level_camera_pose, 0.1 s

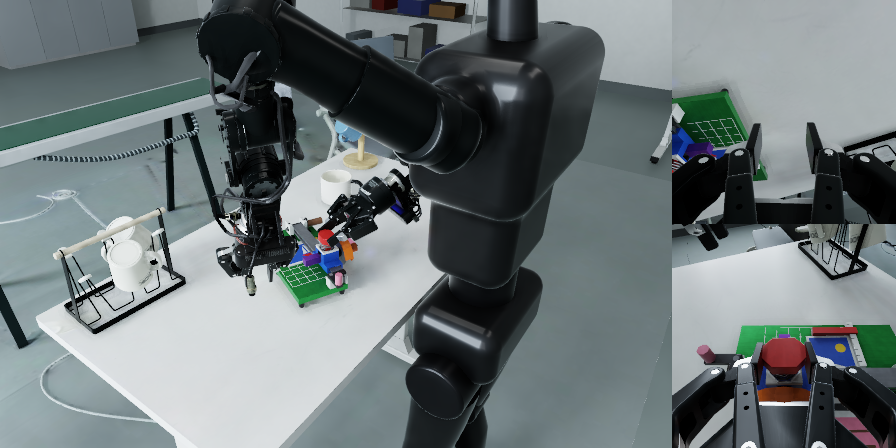R -19 594 932, -77 49 -41, -46 0 89, 42. L -143 562 746, -11 94 32, -95 -1 -31, 40. Camera 704, 0 52 86, 100 0 0
R495648483423549459454500589042 L464641437489594532405499469040

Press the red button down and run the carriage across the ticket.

R496650483423550460454501589035 L461640435488594532405499468040
